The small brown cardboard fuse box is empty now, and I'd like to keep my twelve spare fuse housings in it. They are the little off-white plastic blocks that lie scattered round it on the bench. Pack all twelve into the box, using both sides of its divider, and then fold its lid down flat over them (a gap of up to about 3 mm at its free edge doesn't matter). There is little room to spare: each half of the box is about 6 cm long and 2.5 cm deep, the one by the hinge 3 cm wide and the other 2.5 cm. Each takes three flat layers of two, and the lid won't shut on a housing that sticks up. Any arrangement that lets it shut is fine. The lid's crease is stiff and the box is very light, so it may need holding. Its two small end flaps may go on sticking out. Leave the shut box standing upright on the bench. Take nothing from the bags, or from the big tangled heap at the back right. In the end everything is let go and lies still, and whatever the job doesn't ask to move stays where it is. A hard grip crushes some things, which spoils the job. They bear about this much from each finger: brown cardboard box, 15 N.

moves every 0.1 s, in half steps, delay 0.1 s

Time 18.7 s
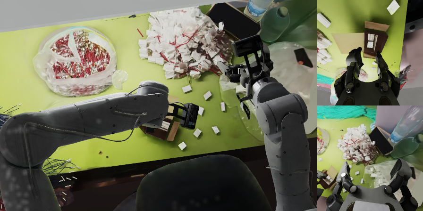C581 R556774336474559576595501532121e589768218 L497804295507600499487500401035e433699267

L433496540502414474500e396532441
L431502536506412475500e402542432
L433506536510410473500
L436508530514416478500
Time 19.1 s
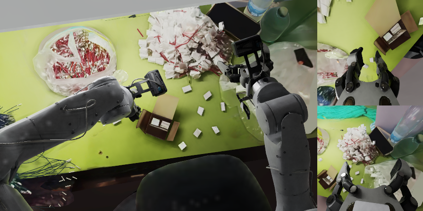C581 R556774336474559576595501532121e589768218 L483803305522597514549501413031e414704256

L434510532515420482500
L450520524512436486500
L459530518510448489500e482548461
L481532505505472493500e494540477
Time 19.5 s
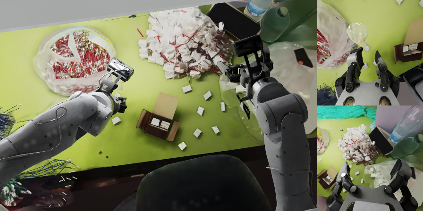C581 R556774336474559576595501532121e589768218 L470806312520591536586501450031e405709245

L494530497503490496500
L498518500
L500508500
hold
